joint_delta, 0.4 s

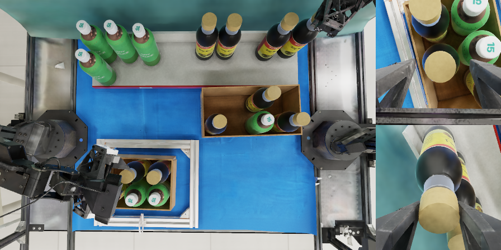R joints -62 -4 -3 1 96 143, 298 -308 296, 1 1 -100, -91 42 0, 35. L joints -20 -29 28 2 62 -5, -99 177 276, -14 -46 -88, -96 27 1, 54. Camera 3 2 870, 6 2 -100, 0 -100 -2

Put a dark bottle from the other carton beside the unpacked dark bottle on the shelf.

R499503507500500501465 L499500507507498499501
